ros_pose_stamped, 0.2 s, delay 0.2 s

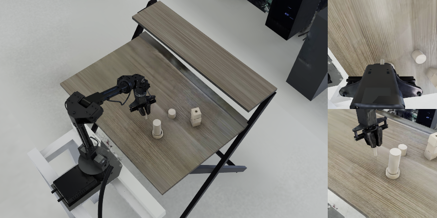R 253 36 88, -3 -19 -98, 96 -27 2, 7. Camera -183 -590 1283, 35 41 -84, 76 -65 -1
pose: {position: {x: 0.2530, y: 0.0360, z: 0.0876}, orientation: {x: 0.792, y: 0.602, z: -0.071, w: 0.065}}
gripper: {position: 0.0071}

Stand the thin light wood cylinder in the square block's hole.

pose: {position: {x: 0.2997, y: 0.0038, z: 0.1170}, orientation: {x: 0.794, y: 0.584, z: -0.131, w: 0.105}}
gripper: {position: 0.0000}
